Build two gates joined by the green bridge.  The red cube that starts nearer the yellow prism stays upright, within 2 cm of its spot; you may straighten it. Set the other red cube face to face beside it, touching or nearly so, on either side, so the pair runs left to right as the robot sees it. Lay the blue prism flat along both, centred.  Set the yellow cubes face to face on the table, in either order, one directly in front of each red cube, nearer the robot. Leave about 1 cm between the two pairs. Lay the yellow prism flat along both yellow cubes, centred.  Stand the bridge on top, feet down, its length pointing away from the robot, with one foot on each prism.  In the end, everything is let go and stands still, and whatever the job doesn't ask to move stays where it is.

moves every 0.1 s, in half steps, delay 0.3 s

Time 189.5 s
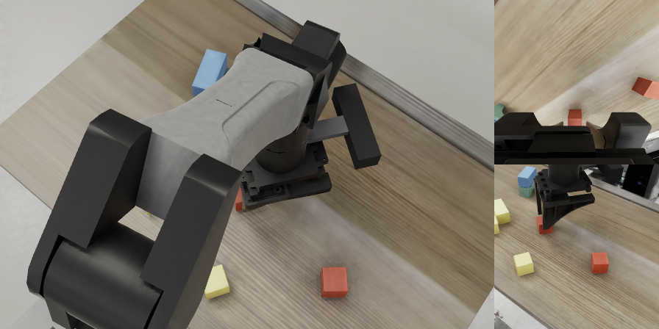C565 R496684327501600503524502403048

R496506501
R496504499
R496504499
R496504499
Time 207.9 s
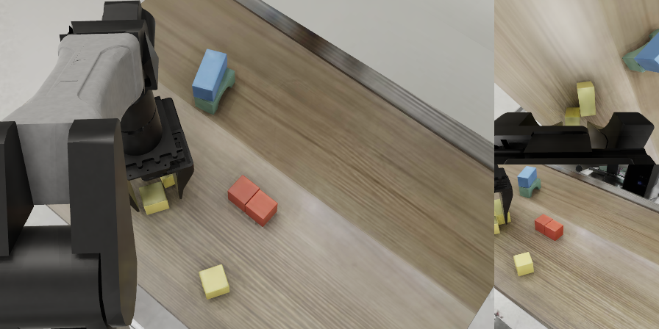C565 R471684324500600498595501532051

R499504504
R499504504
R499504504
R500502506
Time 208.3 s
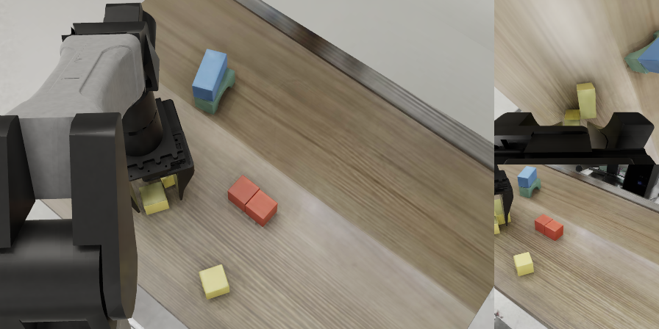C565 R471685325500600499595501532051

R501502504
hold
hold
hold
hold
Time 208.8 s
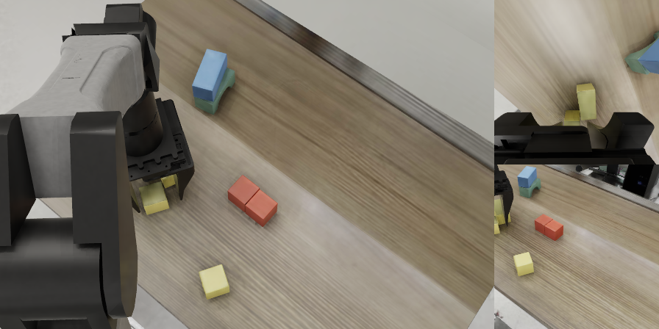C565 R471685325500600499595501532051

R501500502498500501460
R501500502498500501460
R501498502500500500464
R501496504500500500474
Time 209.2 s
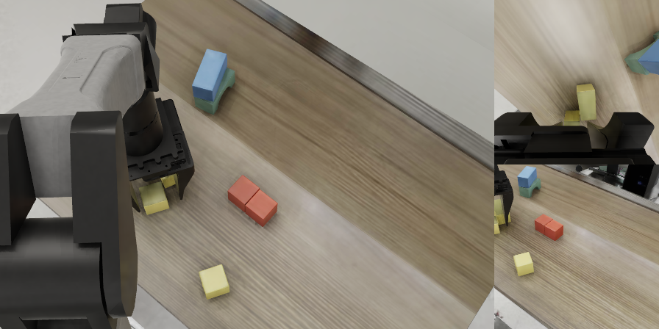C565 R471685325500600499595501532036

R499476498504500501474
R500454494509500501475
R518428508516492498490
R538406529526484497490
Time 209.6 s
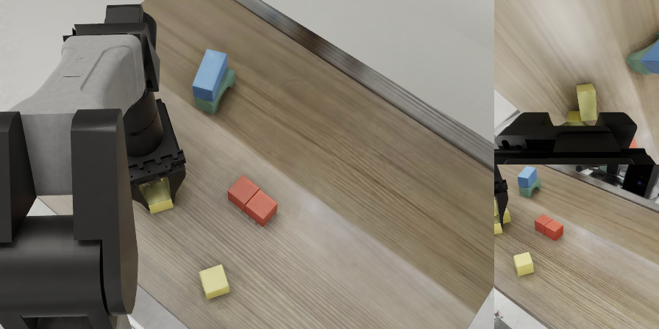C565 R471686325500600498595501532027

R559424511522466496490
R578450480514452493490
R578468470512438491490
R574480469514432493490
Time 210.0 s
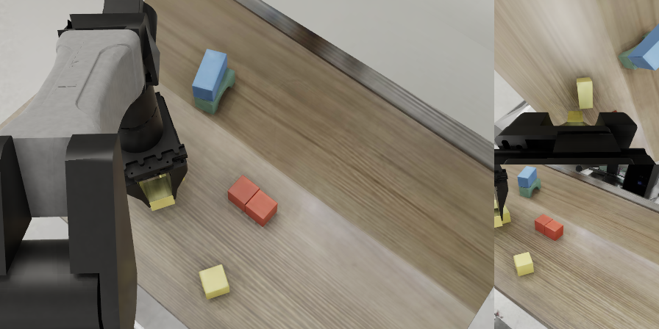C565 R474677325500600504593499537027

R571480479514432493490
R570480488517434494490
R542500491506450494490
R514520491496466495490
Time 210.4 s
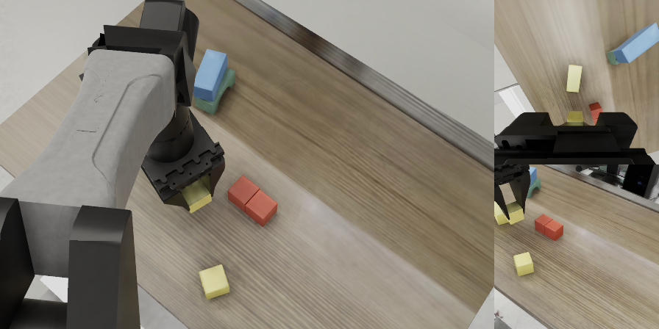C565 R487674320502600509579493561027

R497520492495480498490
R497514492496490499490
R496508495497494499490
R496506495
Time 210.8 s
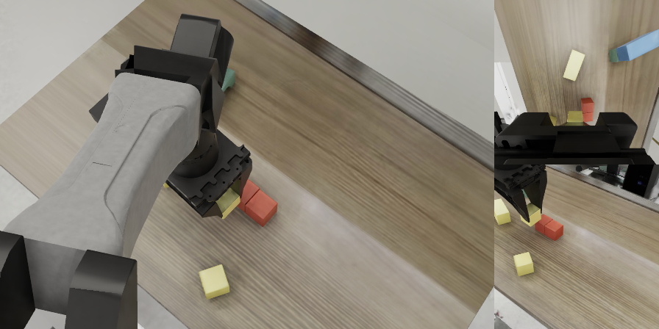C565 R492674319502599510567491574027

R496506495
R496506495
R497502497
hold
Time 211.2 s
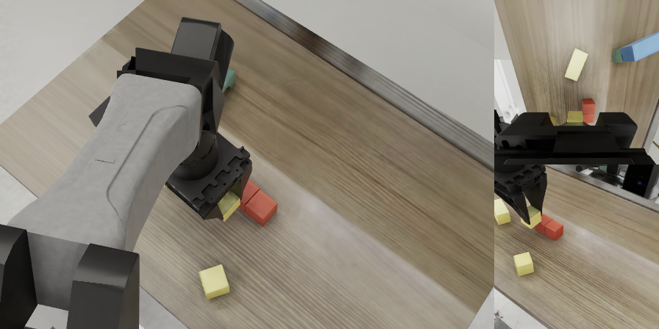C565 R492675319502600510566492575027

hold
hold
hold
R498510501496500501490
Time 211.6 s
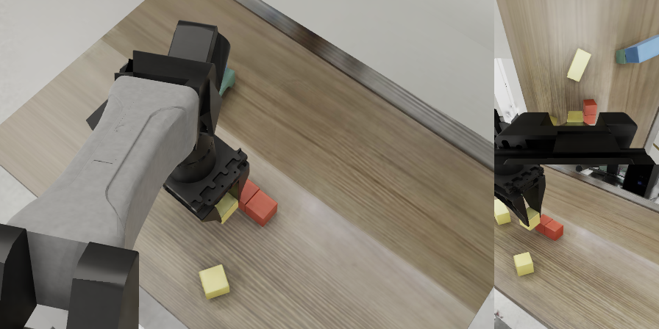C565 R492676319502600509565492576027

R496520501494500502490
R498536501488500502490
R500544500484500504490
R499544498486500503490
R500536500488500502490
R502524499492500503490
R503518501
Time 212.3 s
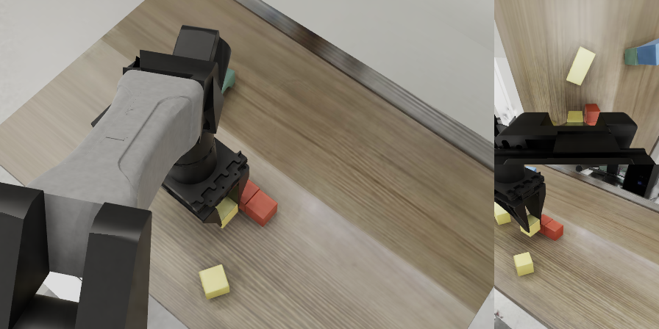C565 R492682319501600502564498576027

R501510504
R501506502
R502504499
R502504499
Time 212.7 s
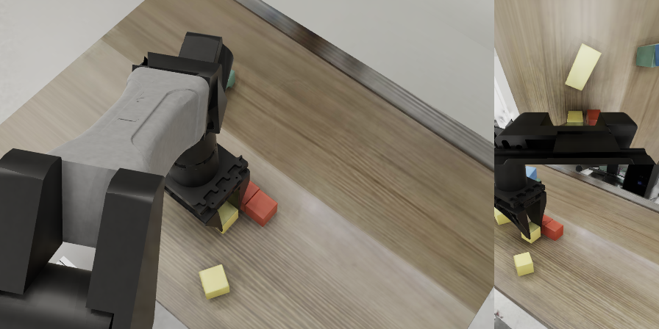C565 R492685319500600500564500577027

R502504499
R502504499
hold
hold
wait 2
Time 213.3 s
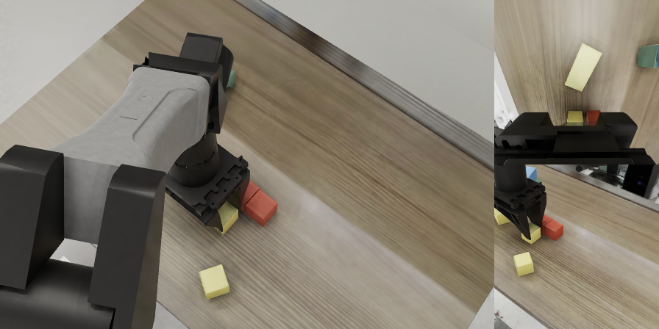C565 R492686319500600499564501577027

hold
R499498503500500500514
R499498503500500500513
R501478502506502498512
R501458502512502498500
R501450502516502496500
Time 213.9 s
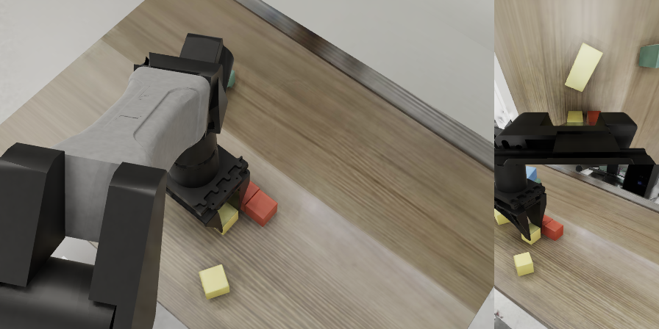C565 R492686319500600498564501577041

R499444504518500496500
R503446478516500496500
R505448449514502497500
R501448425521502494500
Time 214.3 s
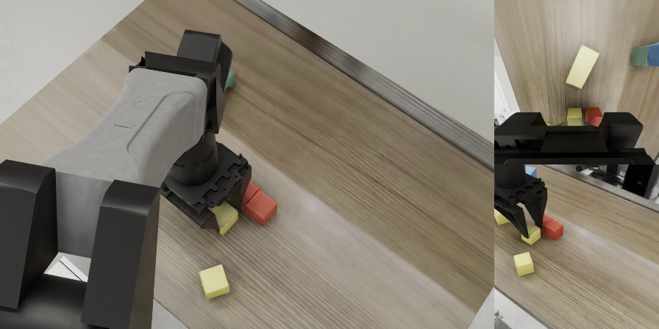C565 R492681319501600504564496577038

R496456412527502492500
R487494428512500498500
R481528447492498503500
R486536467484500504500
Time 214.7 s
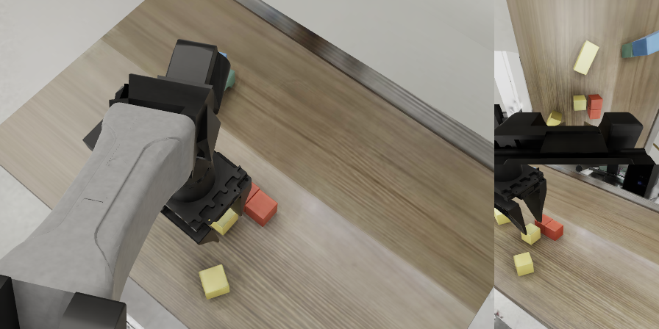C565 R492673310504599515564486576038

R491524480491500503500
R495508493
R496504495
R495504493
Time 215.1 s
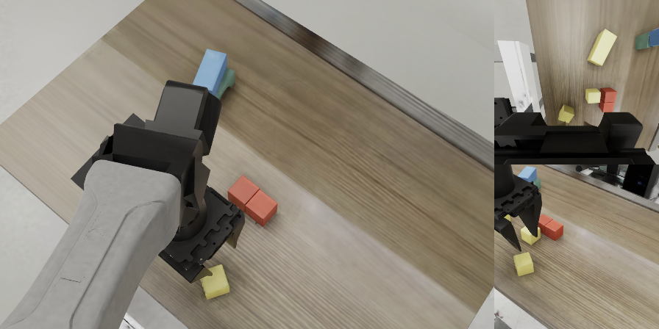C565 R490676304503599512564489576038

R495504493
R496504495
R496500499
hold
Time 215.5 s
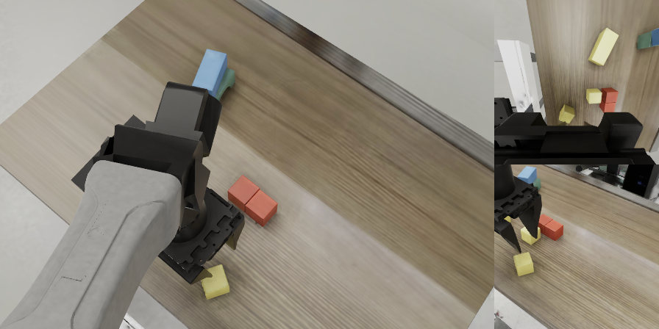C565 R490677303503599511564489576038

R496498501
hold
hold
hold
hold
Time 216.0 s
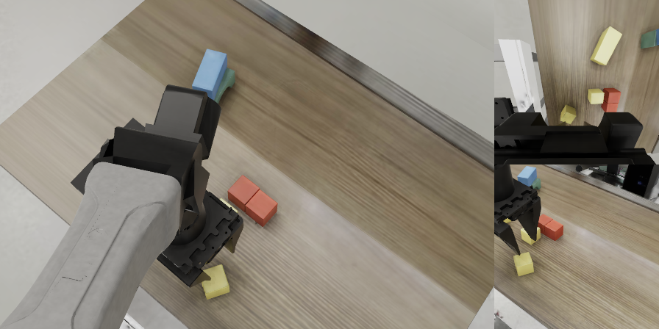C565 R490677303503599511564490576038

hold
hold
R501502497498506501512
R501506496496514499512
R502508489496532501506
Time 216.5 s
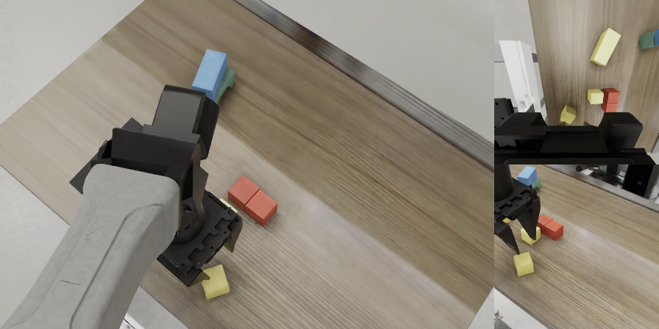C565 R490677303503599512564489576038

R505512483494550502500
R501514480494560506500
R498516477493564509500
R499514479493562509500
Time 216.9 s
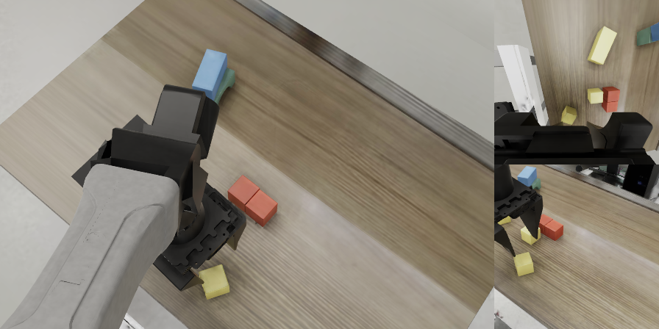C565 R489677303503599512572490568050

R499516479493558509500
R500522483488546509500
R502528487486534509500
R500532489484522508500
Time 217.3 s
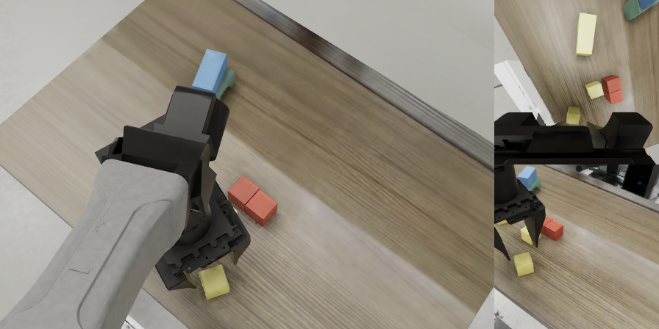C565 R488679300502600510589494545050

R501532491484514508500
R502524493486508503500
R504518492487504500500
R504510494491502499500
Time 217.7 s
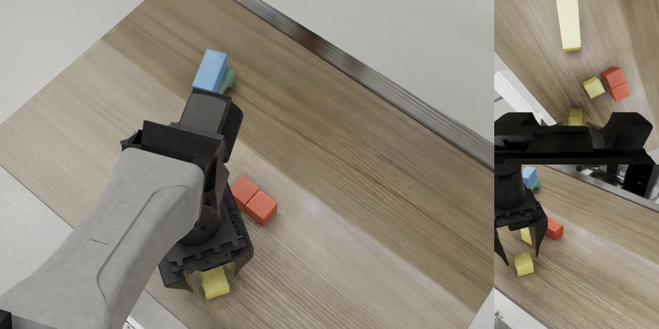C565 R488683299499600503594499534050

R507508495493502498500
R507506495
R507506495
R507506495
